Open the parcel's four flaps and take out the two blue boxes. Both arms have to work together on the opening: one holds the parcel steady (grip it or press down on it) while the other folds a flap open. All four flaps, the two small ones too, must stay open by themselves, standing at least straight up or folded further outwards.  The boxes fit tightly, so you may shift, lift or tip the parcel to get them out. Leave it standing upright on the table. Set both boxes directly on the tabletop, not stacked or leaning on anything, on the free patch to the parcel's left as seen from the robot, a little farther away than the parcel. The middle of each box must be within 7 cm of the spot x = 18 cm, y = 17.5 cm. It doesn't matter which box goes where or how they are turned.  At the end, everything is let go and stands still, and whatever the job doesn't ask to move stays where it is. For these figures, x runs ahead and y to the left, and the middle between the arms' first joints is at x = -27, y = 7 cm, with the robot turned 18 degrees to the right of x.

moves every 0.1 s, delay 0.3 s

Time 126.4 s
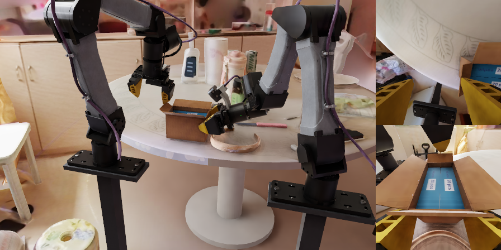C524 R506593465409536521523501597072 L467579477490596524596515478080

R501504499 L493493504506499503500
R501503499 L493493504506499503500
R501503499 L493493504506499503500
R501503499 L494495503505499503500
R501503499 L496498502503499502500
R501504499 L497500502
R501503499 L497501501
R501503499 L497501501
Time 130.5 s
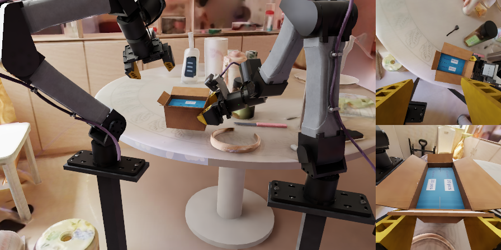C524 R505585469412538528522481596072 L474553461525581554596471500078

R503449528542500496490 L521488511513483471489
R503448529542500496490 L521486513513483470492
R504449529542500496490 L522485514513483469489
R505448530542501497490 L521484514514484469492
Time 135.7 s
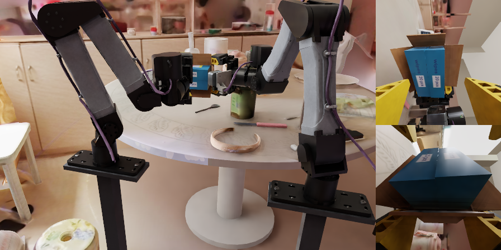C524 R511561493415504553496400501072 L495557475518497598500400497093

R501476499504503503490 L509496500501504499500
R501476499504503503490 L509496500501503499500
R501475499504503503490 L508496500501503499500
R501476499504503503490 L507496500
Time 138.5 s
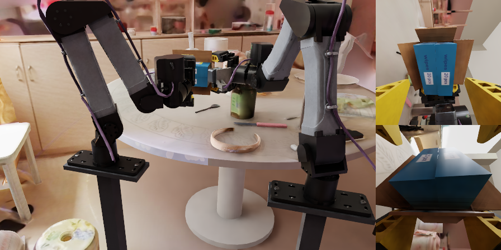C524 R511559493416503554498400501072 L497560475520498598502400498093

L507493512500501495500
L508495509500502496500
L507499508500502498500
L505501510
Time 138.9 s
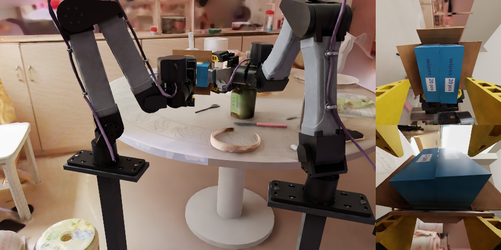C524 R511559493416503554498400501072 L497560479518498598501400498093

L505500510
L505498509500502497500
L505497507500502497500
L503499503
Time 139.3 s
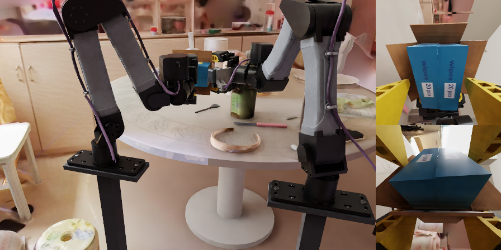C524 R511559493416503554498400501072 L498560482519498598500400498093

L501502500499501499500
L501502499499501499460
L500502499499500499460
L500502499499500499460
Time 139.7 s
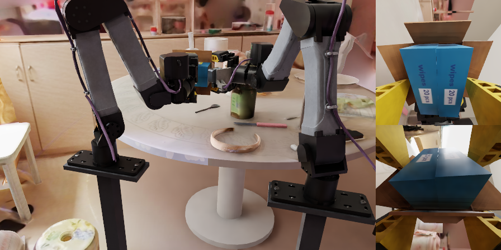C524 R511559493416503554498400501072 L499560484519498598500400498093

L500503499499500499460
L500503500499500499460
L500503499499500499460
L500503499
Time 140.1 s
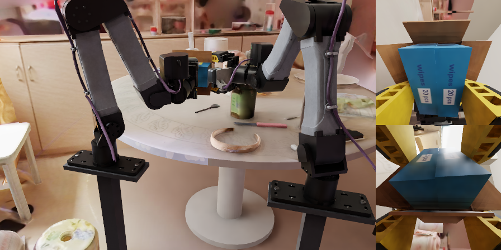C524 R511559493416503554497400501072 L499559484520498598500400498066

L500503499
L500503499
L500503499
L500503500
L500503499
L500503499
L500503500
L500503499
L500503499
L500503499
L500502500
L500503500
L500503500
L500502499
L500503499
L500503500
L500503500
L500503499
L500503499
L500503499
L500503500
L500503500
L500502499
L500502499
L500503500
L500503500
R501500507 L497504489499500501490
R503501514 L494505478
R504501521 L491504470
R504500526 L489504465
R507501528 L487504470
R511504527 L483506476499499504490
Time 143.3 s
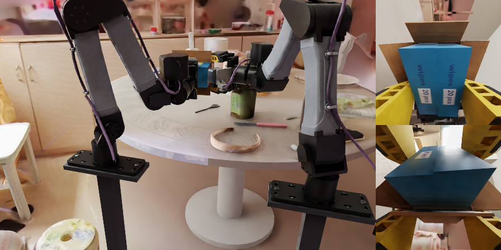C524 R511559493415503553498400501072 L498559482519498598499400498066

R508517517489502501490 L478497487499499503490
R504530505478502502490 L475487496499499502490
R501540498470501503490 L472479501499499501490
R500544495465500504490 L473481502498500503490
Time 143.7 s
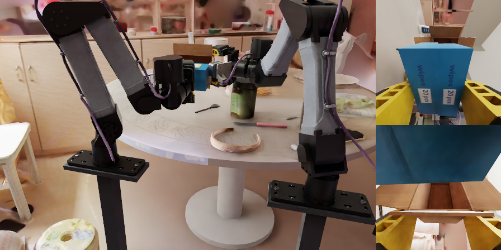C524 R512554499415499552499400497072 L496559472522498597498400498066

R501544493463500504490 L477487502497501507490
R500543491462500504490 L481488501497503509490
R500541489462500504490 L483486501497504509490
R499537486462500505490 L483486502497505508490
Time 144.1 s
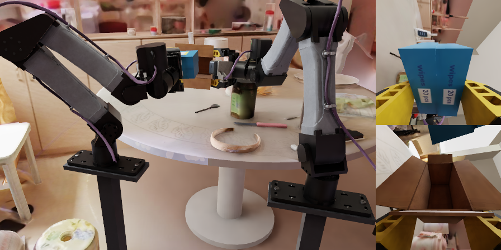C524 R512559499415506553505402518072 L486549472520495598491400497066

R497536480462500505490 L485487504497505507490
R495535474463499505490 L487488507497505506490
R492533468463498505490 L493495510489506509490
R491531465463498505490 L497498513482507510490
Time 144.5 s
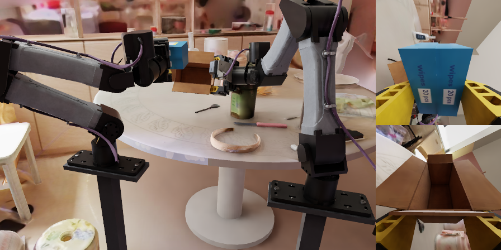C524 R512565498415515551510410543072 L479542473521495598492400497066

R490528463463498505490 L501499515476507509490
R490526461463498506490 L504506517472508509490
R490525461463498506490 L506514517469508510490
R490526460463498506490 L505515516469508509490
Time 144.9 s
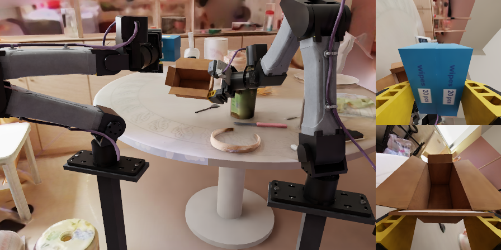C524 R510571492415524546516427567072 L474537478520505598499400506066

R491526460463498505490 L504512514470507507490
R491526459463498505490 L502509512471507506490
R491524459463498506490 L501510512472506506490
R491524458463498506490 L500512513472506506490
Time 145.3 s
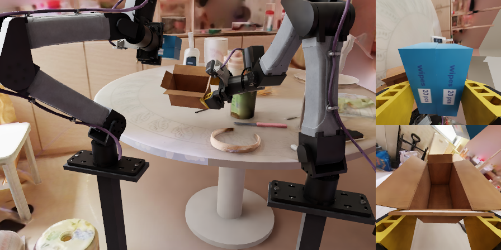C524 R507574483413530539521450584072 L474539487520536591511407534066

R492526462466497506490 L498521514474506507490
R492527466469497505490 L496528516475505507490
R495524473475497504490 L497525510481505505490
R496527477482497502490 L497526510482505505490
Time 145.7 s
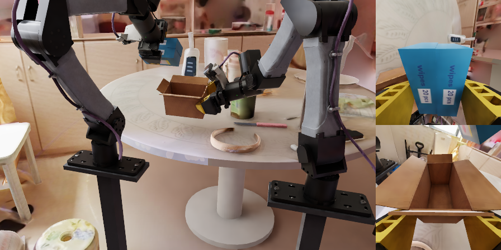C524 R504578475411534531524478594072 L474543495519563575518423561066

R497531479487498500490 L497525511483505505490
R498531482491498499490 L496521513486504504490
R497535484493497499490 L495526514484504505490
R498536487494498498490 L494528514483504506490
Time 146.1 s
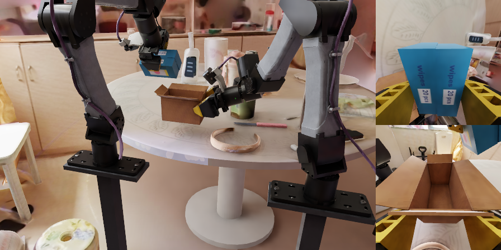C524 R502581470410535526526495597072 L473554500516580557523441577066

R499535487494498498490 L495524513485503505490
R499535487495498498490 L494527513483503505490
R499535488496498498490 L493530511481503506490
R499535488495498498490 L493526511483503506490
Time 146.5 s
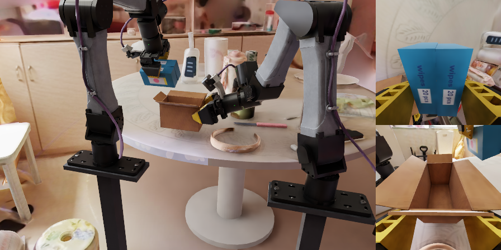C524 R501586467410535524525498597072 L472564507513590542527456585066

R500527490496498498490 L492530510481503506490
R500518493497498499490 L491531508479503507490
R501514495497499499490 L491527506480503506490
R501515494496499498490 L490532503480503507490
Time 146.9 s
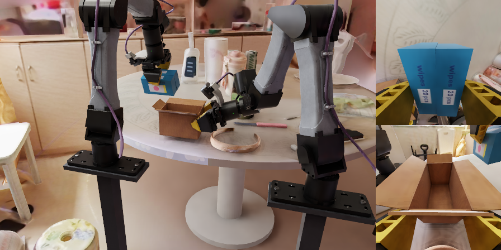C524 R501591465409535523524499597072 L471574514509596528530471591066

R502517493495498498490 L488532498479503507490
R502518492495498498490 L489524494482502506490
R502518492495498498490 L491522490487502505490
R502518492495498498490 L493520484490502503490
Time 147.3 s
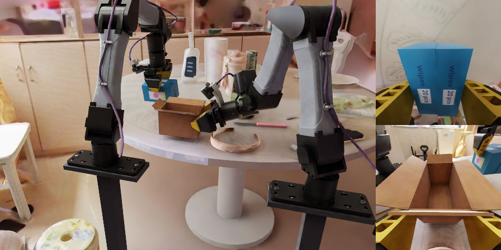C524 R500591466409534524525498597072 L470584522505599513532486594066

R502518492495498498490 L494514485492501503490
R502518492495498498490 L494520485492501503490
R502516492495498498490 L495523486493501503490
R501512493497498498490 L495522487493501503490
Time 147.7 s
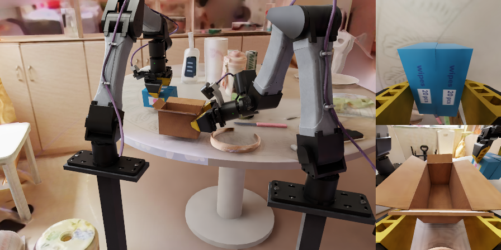C524 R500591466409534524525498597072 L470590523503600506533494594066

R501507494 L496521488494501502490
R501505495 L496519490495501502490
R501505495 L496519489495501502490
R501505495 L496518489495501502490
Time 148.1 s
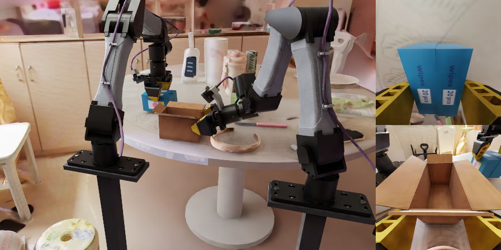C524 R501594465409536523525500597072 L469593522502600504533496594066

R501505495 L496513491495501502490
R501505495 L496509490495501502490
R501505495 L496509489495501502490
R501505495 L496509490495501502490
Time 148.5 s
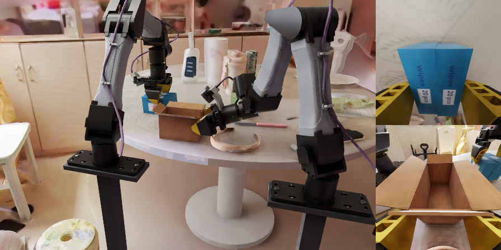C524 R501594465409536523524500597072 L469596522502600504533495594066

R501504496 L496509489495501502490
R501504497 L496509489495501502490
R501504498 L496509489495501502490
R501504498 L496509489495501502490
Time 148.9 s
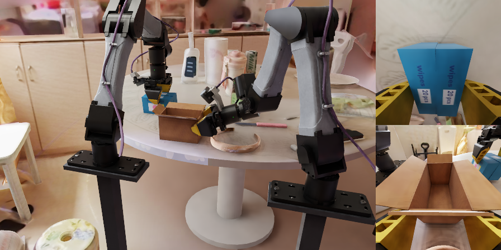C524 R501594465409536522523500597072 L469596522502600504533495594066

R501504498 L496509489495501502490
R501504498 L496509490495501502528
R500504498 L496509491495501502528
R500504498 L496508491496501502524
R501503498 L497506493496501502500
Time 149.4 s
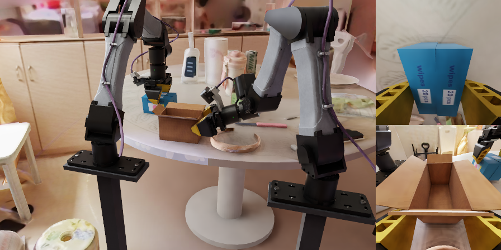C524 R501594464409536522523499597072 L469596522502600504533495594067

R501503498 L497505494496500502500
R501503498 L497504494497500502500
R501503498 L497504495497500502500
R501503498 L497504495497500502500
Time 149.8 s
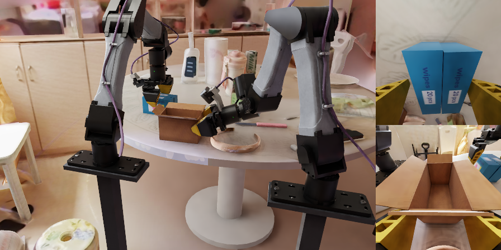C524 R501594464409536522523500597072 L469597521502600503534497594092

R501504498 L497504494497500502500
R500503498 L497504495497500502500
R500503498 L497504495497500502500
R501503498 L497504494497500502500
R501503499 L497504494497500502500
R501503499 L497504495497500502500
R501503498 L497504495497500502500
R500503498 L497504494497500502500
R500503498 L497504494497500502500
R501503499 L497504494497500502500
R501503499 L497504494497500502500
R501503499 L497504495497500502500
R500503498 L497504495497500502500
R500503498 L497503495497500501500
R501503499 L497502495497500501500
R501503499 L497502495
R501503499 L497502495
R500503498 L497502495
R500503498 L497502495
R500503499 L497502495
R501503499 L498502496
R501503499 L498501496
R501503499 L498500497
R500503499 L498498498
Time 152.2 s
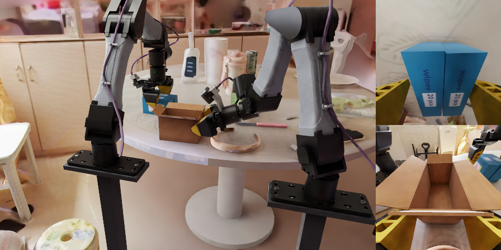C524 R501594464409536521523500597072 L469598521502600502534498594092

R500503498 L498498499
R500500500500500500490 L486496506
R500496501501500501490 L473494513499501501500
R500494502503500501490 L465491519
R500496501502500501490 L462488523
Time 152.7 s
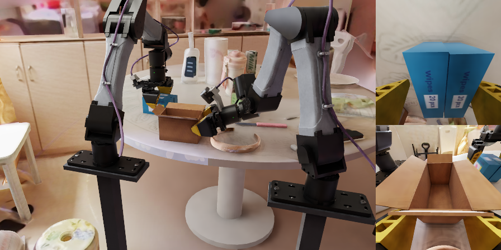C524 R501594464409536521523500597072 L468598520501600500534499594092

R500499500501500500490 L463486521
R500500500 L470488516500503501500
R500500500500500500521 L472491507501503501485
R500500500500500500521 L474494500502503501485
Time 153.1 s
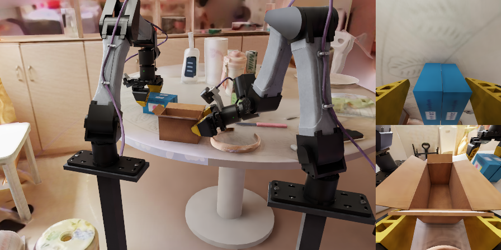C524 R501594464409536521523500597072 L457598526501600499532500595092

R500500500500500500519 L485496494502503501484
R499497502 L496495491502502501492
R508491499501500500500 L511489496506502501500
R517485495500500499500 L520482502509501500500
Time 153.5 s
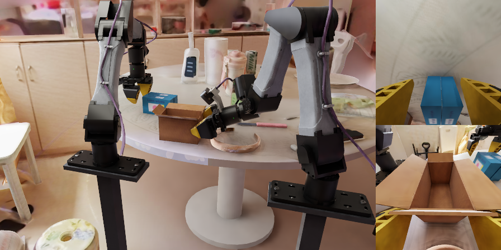C524 R501595464409537520522501597091 L448598527501600497533502594076

R522475497 L527477505511501500500
R523461503505501500500 L531475506511500500500
R523456504505500493500 L532477504510499500500
R524459501502500485500 L531479502509498500500
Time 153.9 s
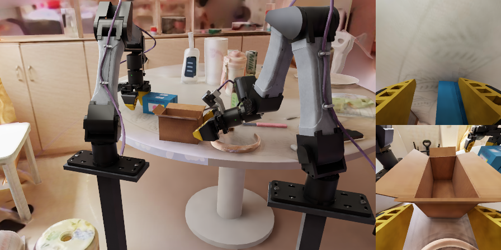C524 R503596461410539518522505597091 L448602521501600491535508593070

R525459499500500479500 L521480504508498500460
R528462497498501475500 L512481507508498500460
R532468492496501473500 L506481508508498500460
R535472490494501471500 L504481508508498500467
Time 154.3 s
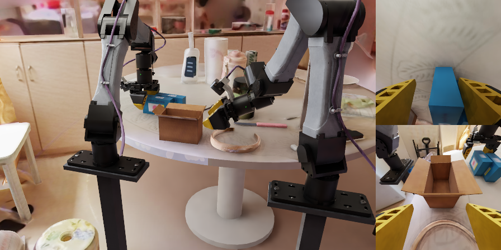C524 R510586461413545519522503597091 L457601520500600493537506593061

R527483489495501478500 L504481508508498500467
R518491490496501486500 L504481508508498500467
R512496491498501492500 L501474506508498500490
R508492498501501495500 L498467503508498500490
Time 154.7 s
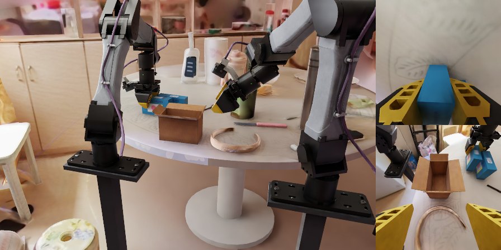C524 R516576461425564516522501598091 L458601520500600493536506593033

R505488503504502497500 L497469499508499500490
R504487506505502498500 L497472495508499500490
R503486507506502499500 L498482494507499500490
R503486507506502499500 L499490499506499500490
